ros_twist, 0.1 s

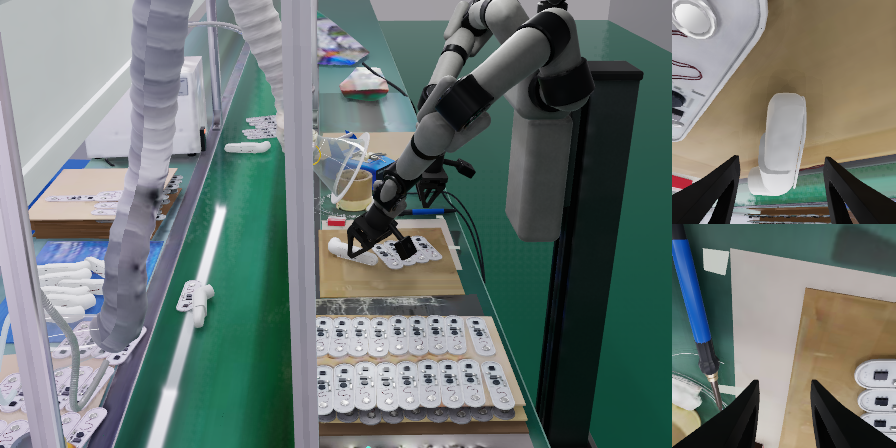R 205 -181 73, 9 -14 -99, -13 98 -15, 32. L 376 11 31, 41 -30 -86, 57 82 -2, 54. Camera 462 1735 823, -2 -92 -39, -100 2 0

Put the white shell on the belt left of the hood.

right_twist: {linear: {x: 0.000, y: 0.000, z: 0.000}, angular: {x: 0.00, y: 0.00, z: 0.00}}
right_gripper: {position: 0.032}
left_twist: {linear: {x: 0.023, y: -0.010, z: -0.033}, angular: {x: 0.00, y: 0.00, z: 0.00}}
left_gripper: {position: 0.042}
